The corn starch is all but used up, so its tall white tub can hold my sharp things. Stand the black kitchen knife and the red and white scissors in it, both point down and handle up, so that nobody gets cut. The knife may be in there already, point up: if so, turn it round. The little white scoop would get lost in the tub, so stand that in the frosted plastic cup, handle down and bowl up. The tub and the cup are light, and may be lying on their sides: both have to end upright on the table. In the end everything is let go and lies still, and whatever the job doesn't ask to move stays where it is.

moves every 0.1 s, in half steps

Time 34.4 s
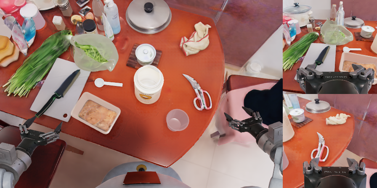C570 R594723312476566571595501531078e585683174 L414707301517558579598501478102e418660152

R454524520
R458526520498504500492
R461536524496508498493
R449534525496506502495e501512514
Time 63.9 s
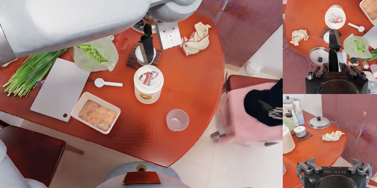C570 R616690317465559573591502542100e620651176 L504637354491587548405506471032e434550277

L501576492
L499578492
L499558492e493526529
L499558492e491532533
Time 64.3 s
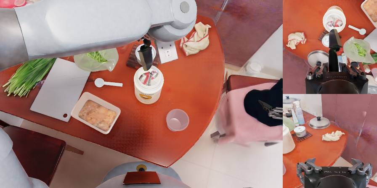C570 R616690317465559573591502542100e620651176 L504651354491587548404506471032e435554282

L503566490
L503556490
L499558492
L500566496e494542538
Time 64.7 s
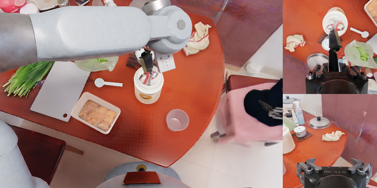C570 R616690317465559573591502542100e620651176 L504662354491587548404506471032e435559287

L499560492e490546539
L503558488
L505562492
L501558490
